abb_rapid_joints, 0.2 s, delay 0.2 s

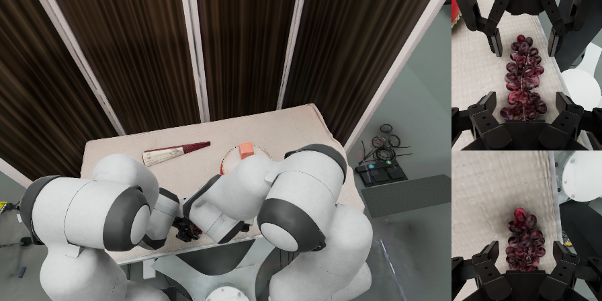R joints 10 12 40 -157 92 179 11, 265 -1 35, 5 28 -96, -99 16 0, 73. L joints -19 7 0 -162 -83 144 115, 277 78 32, -10 -58 -81, -99 17 1, 80. Camera -84 -26 1106, 55 -3 -83, -9 -100 -2
T_ROB_R: MoveAbsJ [10.4,11.6,40.4,-157.2,92.3,179.2,11.1], vmax, fine, tool0;
T_ROB_R: g_MoveTo 72.8;
T_ROB_L: MoveAbsJ [-18.7,7.2,0.4,-161.5,-82.5,144.2,115.3], vmax, fine, tool0;
T_ROB_L: g_MoveTo 80.1;

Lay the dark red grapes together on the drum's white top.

T_ROB_R: MoveAbsJ [12.4,15.5,37.8,-153.6,103.4,180.8,-1.4], vmax, fine, tool0;
T_ROB_R: g_MoveTo 33.0;
T_ROB_L: MoveAbsJ [-18.7,9.7,0.4,-160.6,-85.5,144.6,118.5], vmax, fine, tool0;
T_ROB_L: g_MoveTo 40.1;
